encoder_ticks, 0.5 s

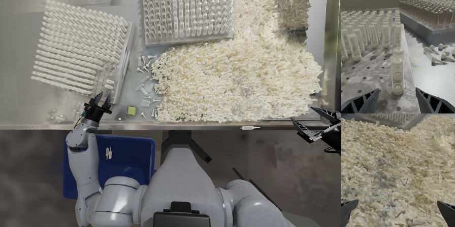R joints -5 40 -4 -99 60 9 62, 258 -497 200, 70 40 -59, 51 -86 2, 82. L joints 141 -48 -130 -113 -46 13 -28, 368 399 92, 89 -26 -38, -28 -96 0, 40. Camera 293 1 713, -5 8 -100, -1 -100 -7
1990,2502,2005,922,2733,2148,2752,82,3648,1498,563,767,1529,2199,1728,40

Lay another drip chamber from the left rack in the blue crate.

1990,2502,2005,922,2733,2148,2752,82,3588,1531,635,796,1530,2199,1767,40
